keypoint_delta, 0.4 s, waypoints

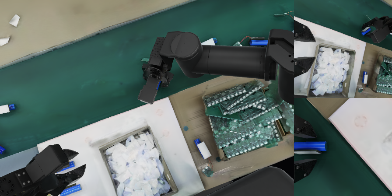R 28 1020 314, -1 100 0, -94 -1 35, 46. L -177 767 22, 41 86 29, 57 0 -82, 33. Camera 1030, 0 97 24, 100 0 0

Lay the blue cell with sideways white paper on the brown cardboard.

R497502482501500499501501498 L500500500503500496497500504
